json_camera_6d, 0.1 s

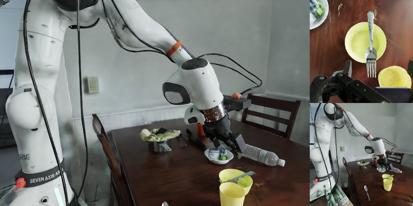R 254 170 629, 43 80 40, 48 18 -86, 89. Camera 496, -4 -97 -22
{"arm": {"position": [0.254, 0.170, 0.629], "rotation": [0.765, -0.567, 0.307, 0.476, 0.176, -0.862], "gripper": 0.089}}

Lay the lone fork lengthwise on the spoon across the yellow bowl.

{"arm": {"position": [0.256, 0.170, 0.629], "rotation": [0.763, -0.569, 0.307, 0.475, 0.172, -0.863], "gripper": 0.088}}
